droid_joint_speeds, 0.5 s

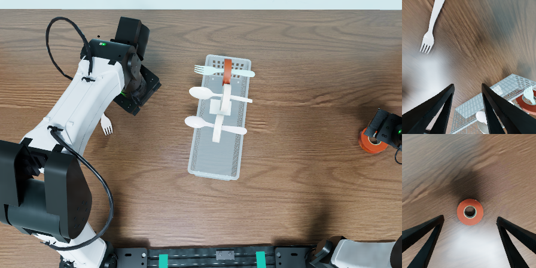R joints -34 90 53 -24 -3 -5, 308 -452 90, 42 -22 -88, -48 -88 -1, 92. L joints -13 108 87 -58 0 -63, 388 169 127, 19 -2 -98, 76 -64 16, 48. Camera 54 25 792, 34 0 -94, 0 -100 0

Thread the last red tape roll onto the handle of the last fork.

[0.00, 0.00, 0.00, 0.00, 0.00, 0.00, 0.00, 0.43, -0.26, -0.62, 0.68, -0.09, 1.06, 0.47]
